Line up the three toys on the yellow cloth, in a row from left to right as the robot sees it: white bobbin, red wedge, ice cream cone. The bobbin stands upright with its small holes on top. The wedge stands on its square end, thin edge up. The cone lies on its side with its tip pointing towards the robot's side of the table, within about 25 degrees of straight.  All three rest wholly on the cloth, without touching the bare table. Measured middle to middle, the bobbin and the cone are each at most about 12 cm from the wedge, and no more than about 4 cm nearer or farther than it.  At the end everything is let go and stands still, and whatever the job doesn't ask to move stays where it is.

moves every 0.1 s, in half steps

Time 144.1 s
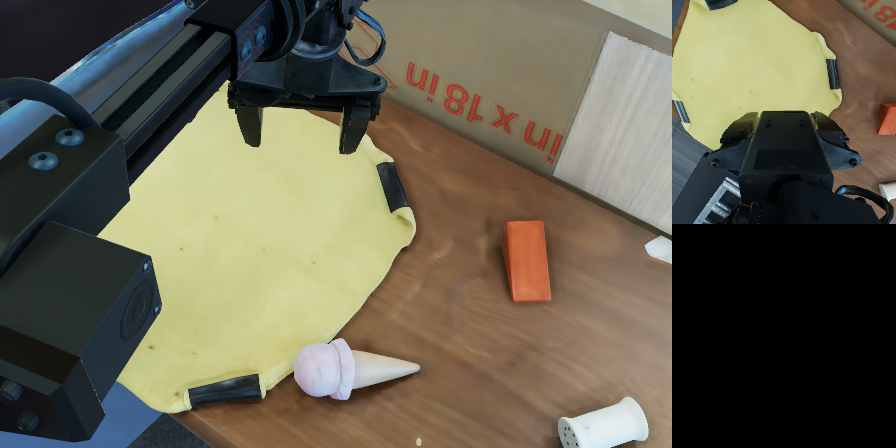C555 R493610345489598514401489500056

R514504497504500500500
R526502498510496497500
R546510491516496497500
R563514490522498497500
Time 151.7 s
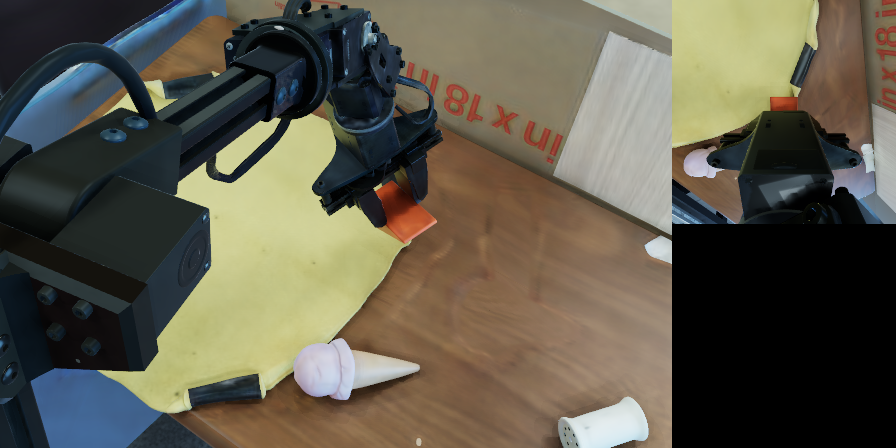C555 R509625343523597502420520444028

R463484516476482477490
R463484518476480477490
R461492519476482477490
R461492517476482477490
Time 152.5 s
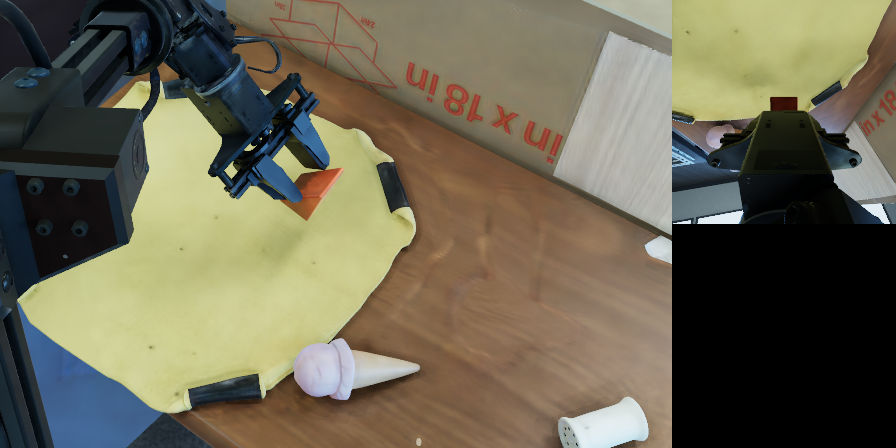C555 R493624346553582478445514417028

R461498519476482477490
R461500519476482477490
R477498514487490487490
R481500513489490489490
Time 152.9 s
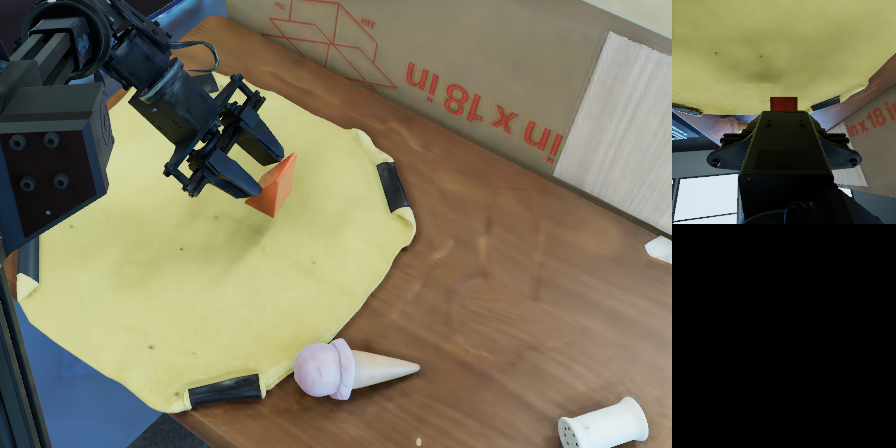C555 R486625348565572474456507411028

R485496511487490487490
R481498513487490487490
R485498511491494491490
R493498511493496492490
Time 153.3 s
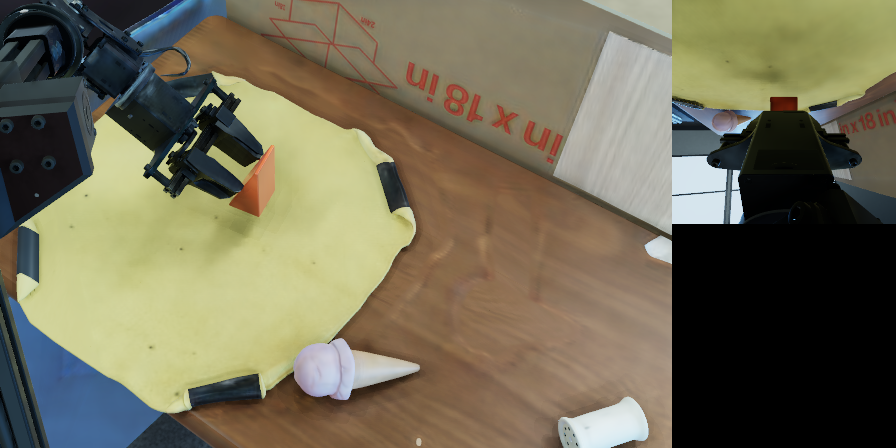C555 R482626349571564472462502408028

R495498510494496494490
R495500510496496494490
R493500509495496492490
R495500508495498492490
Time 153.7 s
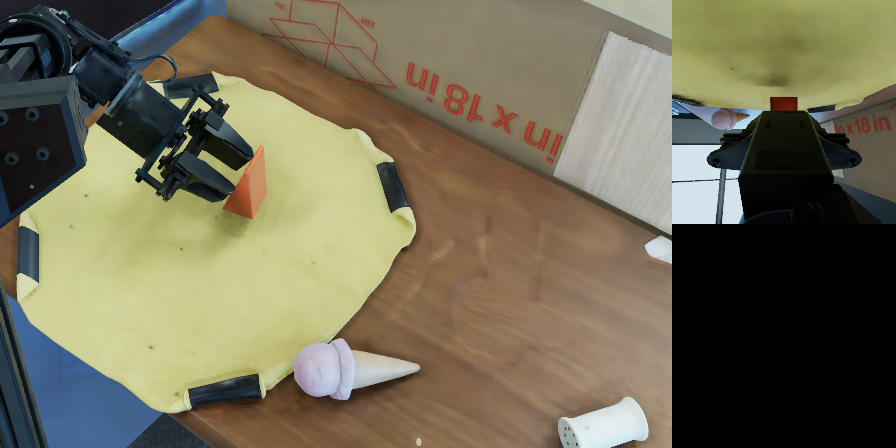C555 R480627350574560471465498406028

R497498508
R501494508
R504492506
R505490508
R505490508
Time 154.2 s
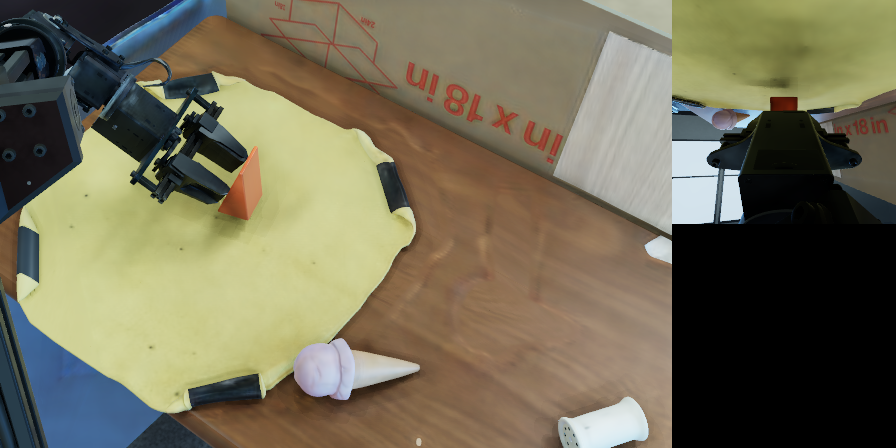C555 R479628350575559471466498406028

R504490506
R506494504
R504496502
R504498502
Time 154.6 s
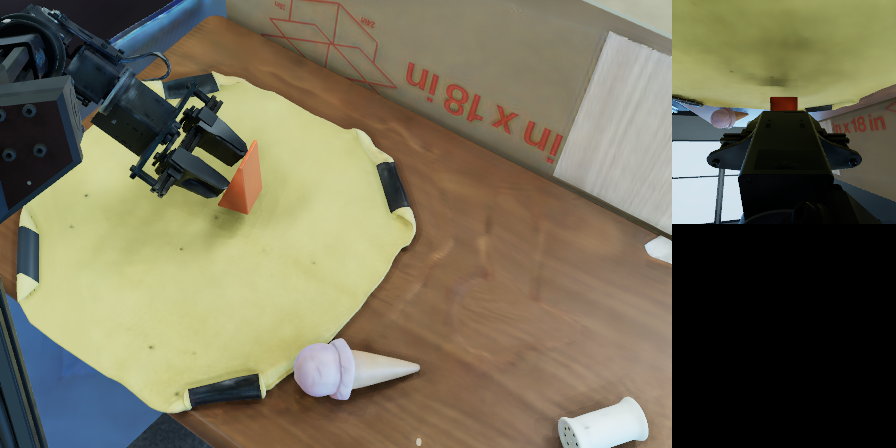C555 R479627351576559472466499406028

hold
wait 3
R496506502
R494514504
R494518504
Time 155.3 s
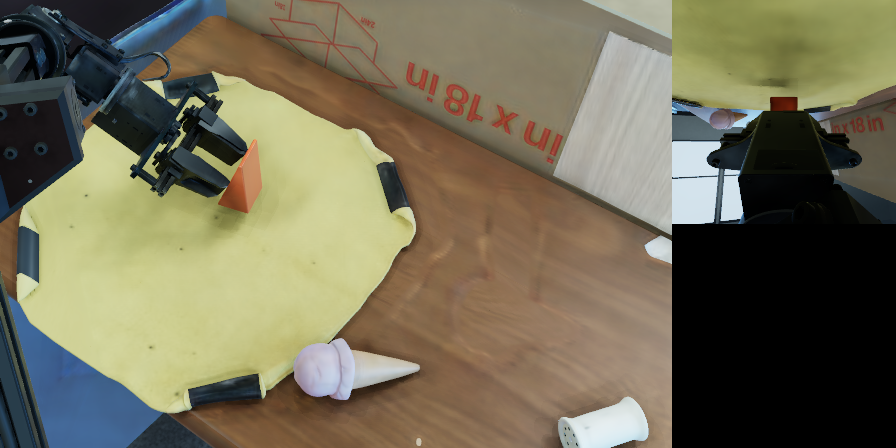C555 R479628351576559471466498406028

R496518502
R496516502
R496518502
R496514502
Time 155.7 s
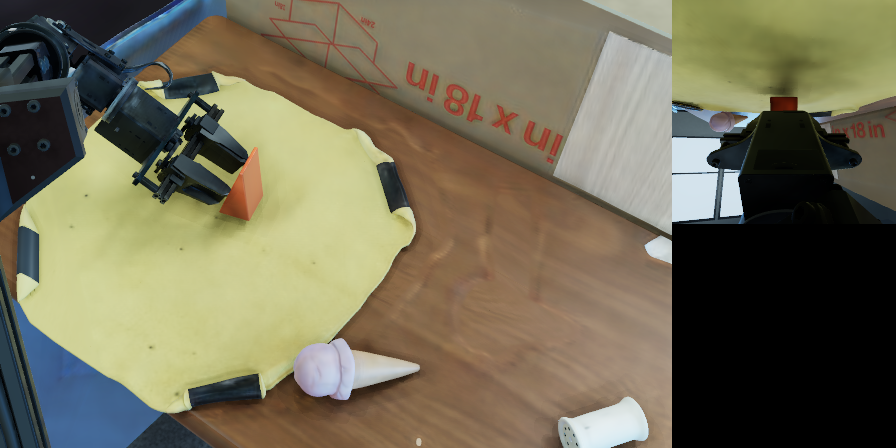C555 R479630351576558470466496406028

R496512500
R496510500
R496508500502500502529
R498508500502500502529
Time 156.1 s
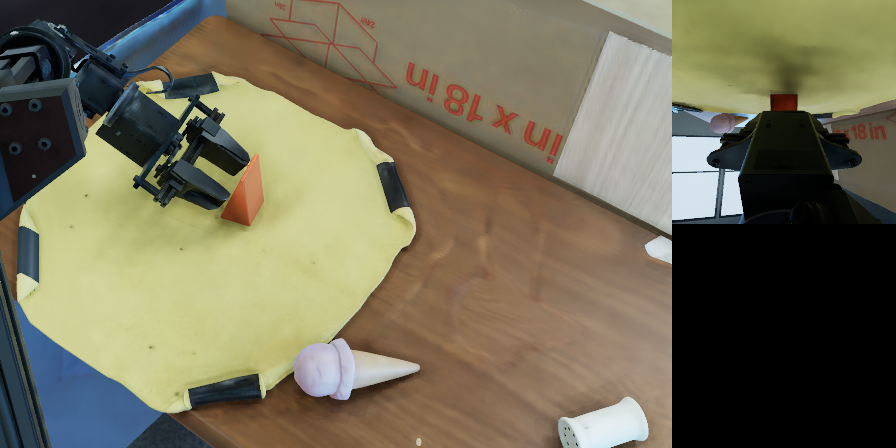C555 R479631351576557470465496406041

R496506500502500502524
R496506500502500502506
R496506500
R498504500
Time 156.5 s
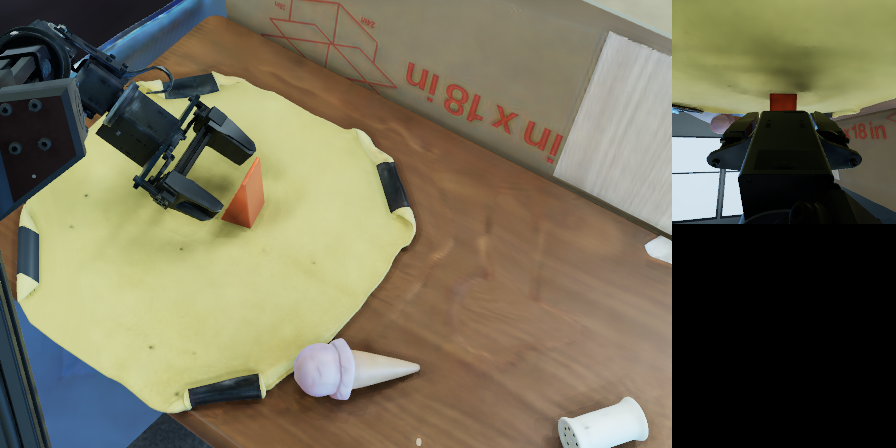C555 R479631351576557470465497406055

hold
hold
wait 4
R492488503
R482478505
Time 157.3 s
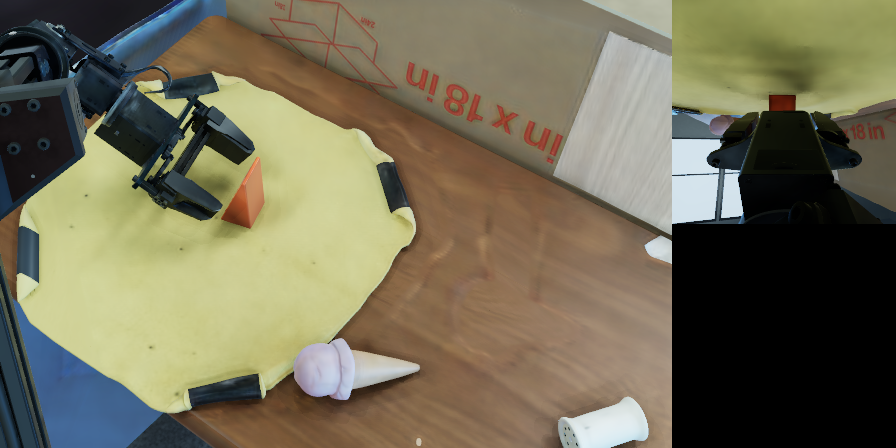C555 R478631352576558471466498406055

R472456508
R466440508500498502500
R486432477501488512500
R509430447501480518500
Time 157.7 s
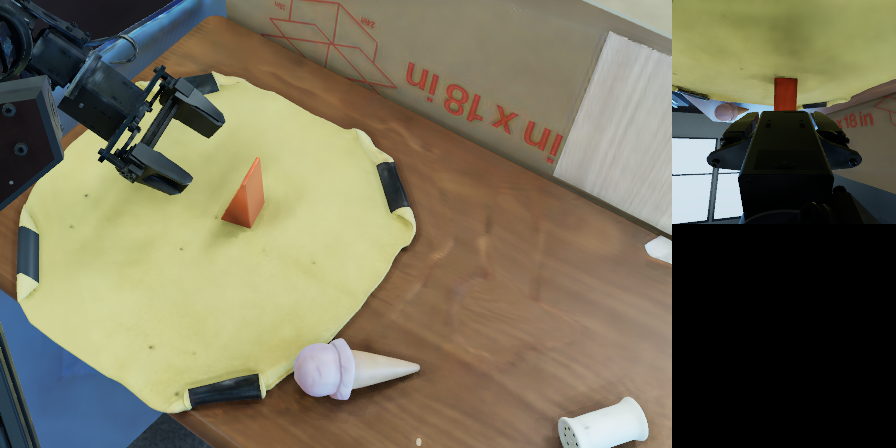C555 R474622351576560475471496404055

R528438432503480520500
R536460434503480520500
R532476444501484516500
R535482446503486516500
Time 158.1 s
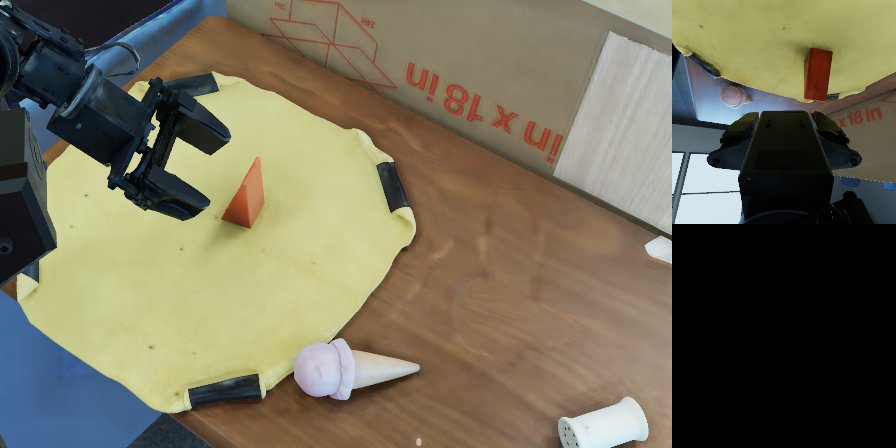C555 R478616340571569488487495401055

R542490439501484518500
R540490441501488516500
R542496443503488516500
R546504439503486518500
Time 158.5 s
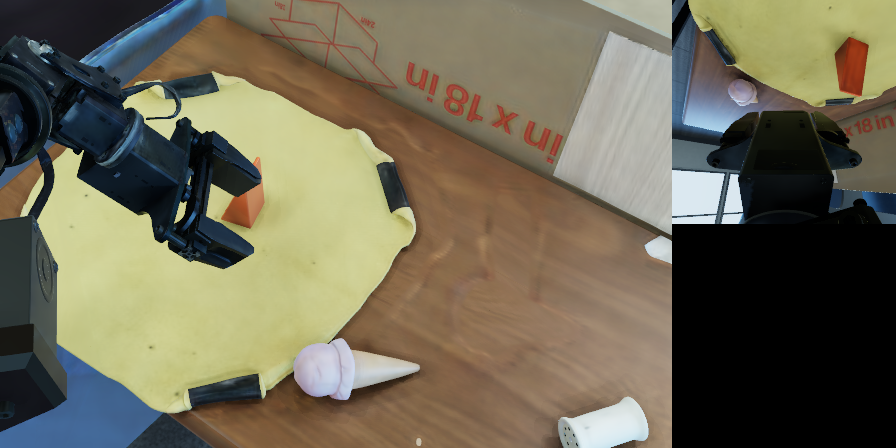C555 R485616330563577496501494400055

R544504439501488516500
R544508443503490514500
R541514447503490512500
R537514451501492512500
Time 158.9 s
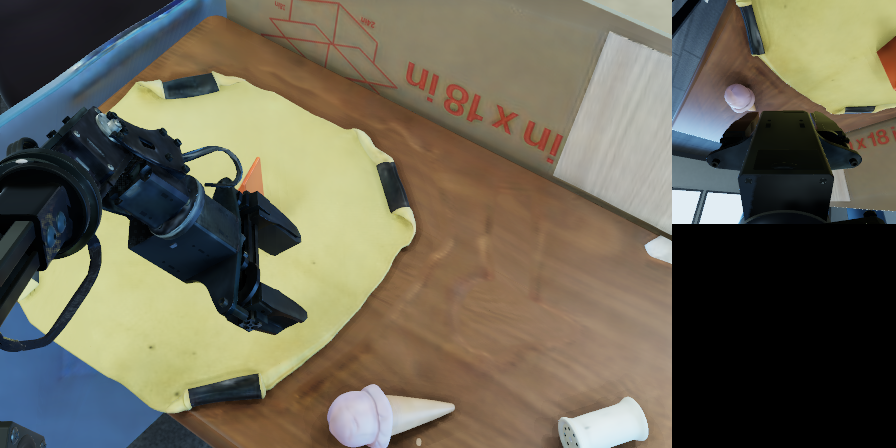C555 R492619320555583503512495401055

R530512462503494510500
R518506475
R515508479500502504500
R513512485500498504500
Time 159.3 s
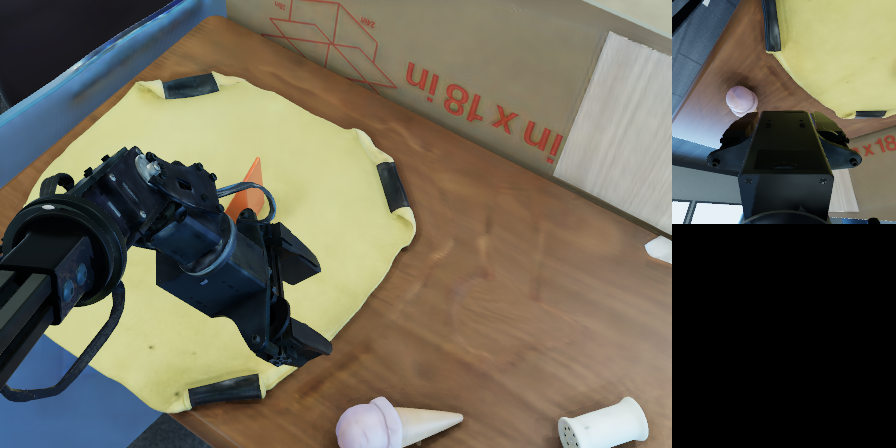C555 R495621316552586505515497401055

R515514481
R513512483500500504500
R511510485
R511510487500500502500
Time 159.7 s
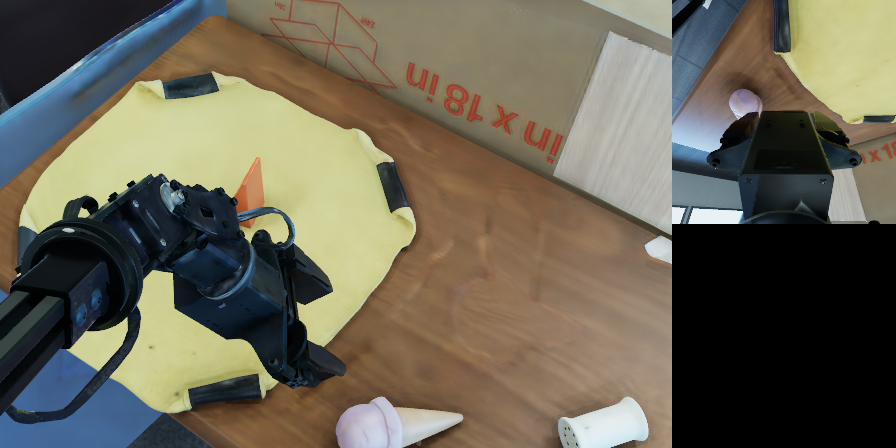C555 R497624314550587506516497401055

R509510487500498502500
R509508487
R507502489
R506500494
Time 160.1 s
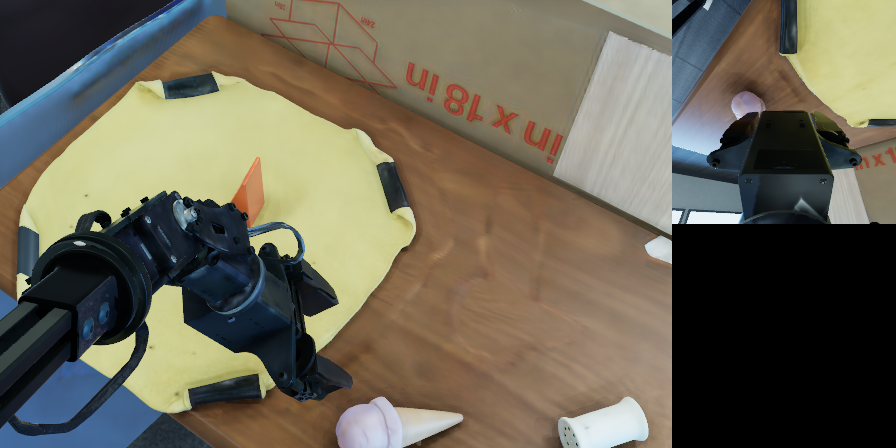C555 R498625313549587506517497402055

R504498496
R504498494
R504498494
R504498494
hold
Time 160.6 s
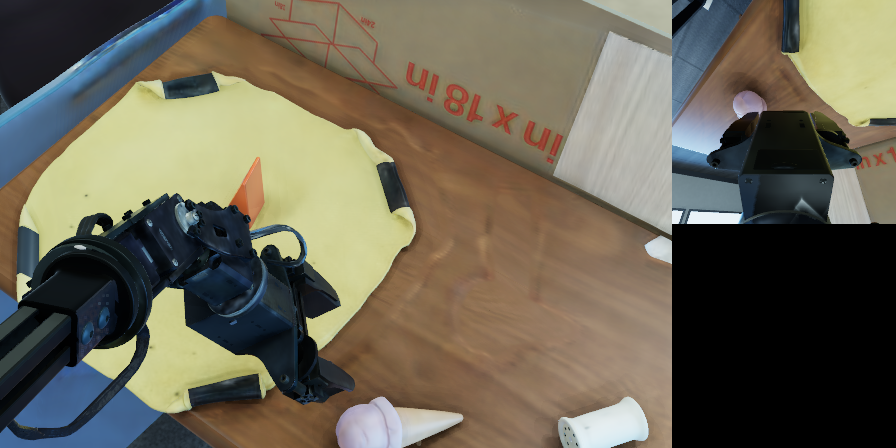C555 R498625313549587506517497401055

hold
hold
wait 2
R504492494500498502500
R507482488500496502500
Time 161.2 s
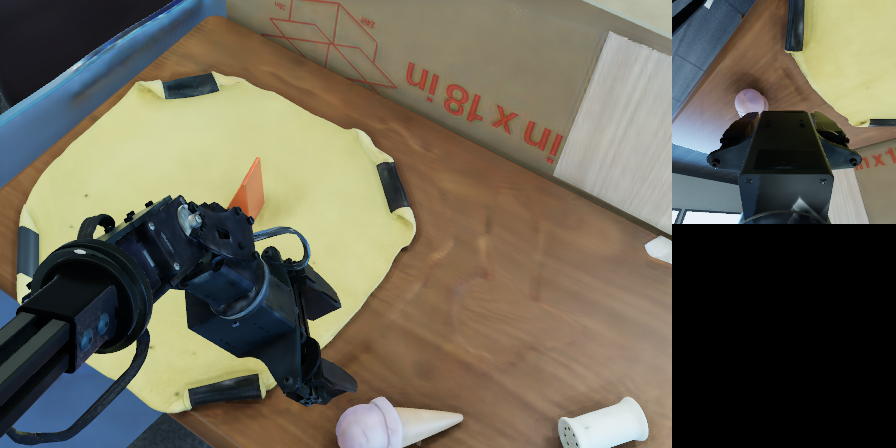C555 R499624312548587507520497402055

R516484475502496500500
R520490467502494498500
R520494465500496500500
R513496479
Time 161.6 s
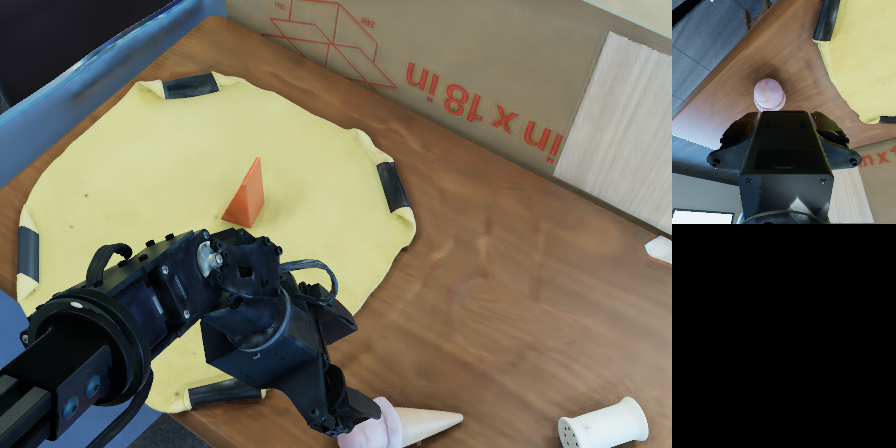C555 R502622306548588509524496403055

R511502487
R509508487502498500500
R509508485
R509506487502498500500
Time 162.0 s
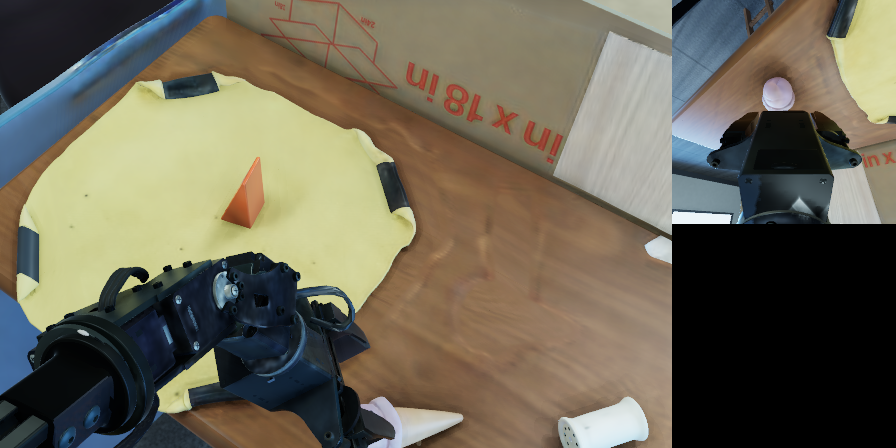C555 R504624304547587510526497403055

R507506489
R507508489
R507508489500498500500
R506504494
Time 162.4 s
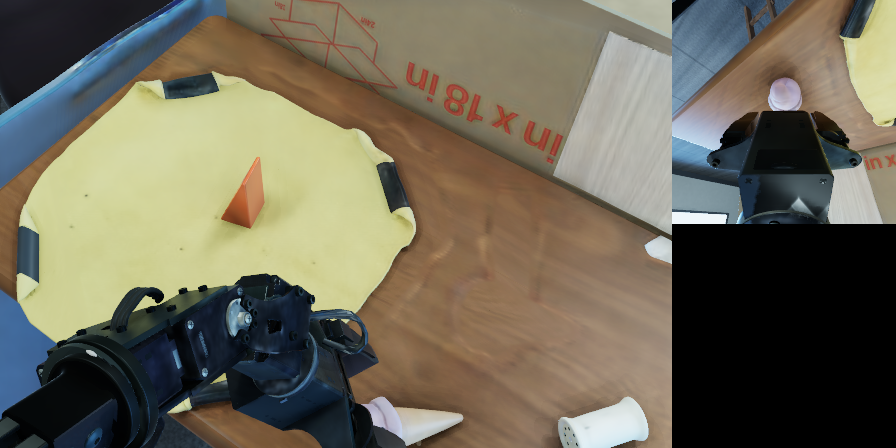C555 R505625302547587511527497404055

hold
hold
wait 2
R502518502
R504530504
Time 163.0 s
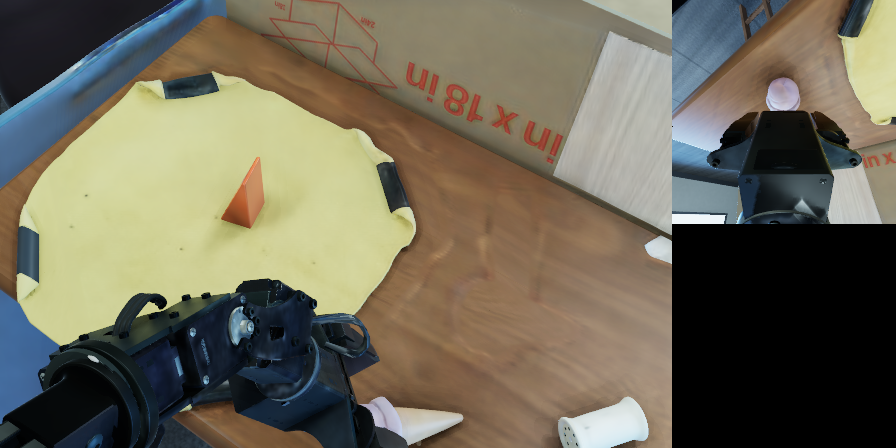C555 R506626303547587514528500404055

R504532498
R506530496494502502500
R506526500
R504524498
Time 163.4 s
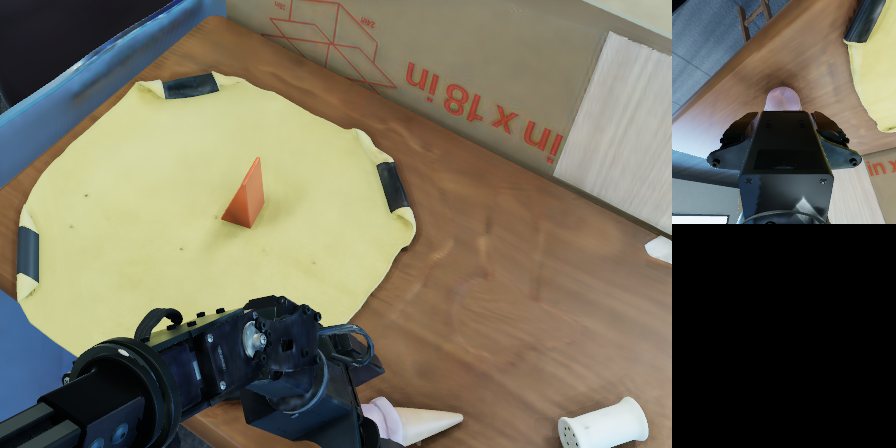C555 R506630303547587513527500404055

R502522498
R502516496
R502516498
R504516498
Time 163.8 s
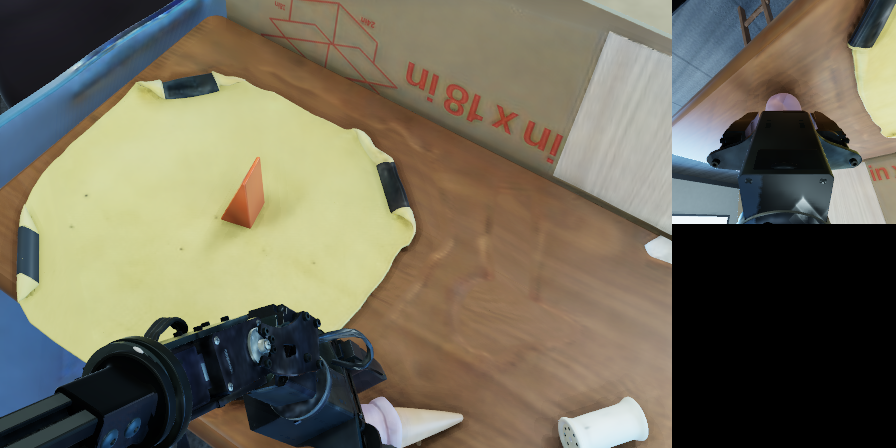C555 R507633303547587513527500404055

R504518498
R502512496496500502460
R500508496496500502460
R500504498498500500460
